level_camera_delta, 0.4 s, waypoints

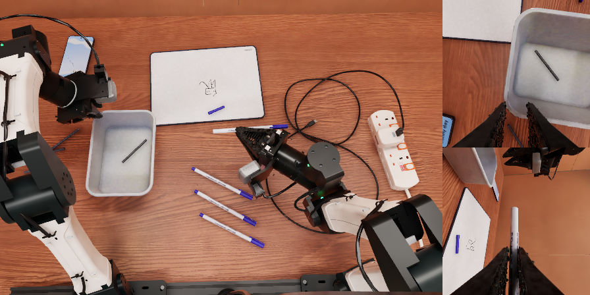R 42 736 310, -82 6 57, -2 -100 8, 8. L -282 778 385, 38 92 8, 14 3 -99, 19. Camera 905, 0 93 35, 100 0 0

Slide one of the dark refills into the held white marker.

R500500500500500500492 L454495478506480487499
